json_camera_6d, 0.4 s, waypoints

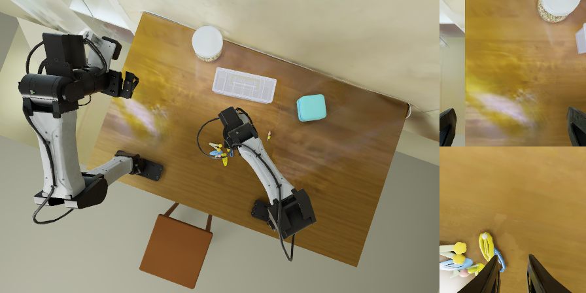R 68 -20 886, 1 3 100, 100 4 -2, 26. L -286 -202 643, 16 -40 90, 95 32 -3, 98. Camera 942, -1 -4 -100
{"right": {"position": [0.068, -0.020, 0.886], "rotation": [0.040, -0.999, 0.034, 0.999, 0.040, -0.015], "gripper": 0.026}, "left": {"position": [-0.286, -0.202, 0.643], "rotation": [0.279, -0.857, -0.433, 0.947, 0.321, -0.027], "gripper": 0.098}}

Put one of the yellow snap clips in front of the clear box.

{"right": {"position": [0.044, -0.018, 0.883], "rotation": [0.030, -0.999, 0.035, 1.000, 0.030, -0.006], "gripper": 0.027}, "left": {"position": [-0.286, -0.202, 0.643], "rotation": [0.279, -0.857, -0.433, 0.946, 0.322, -0.027], "gripper": 0.098}}
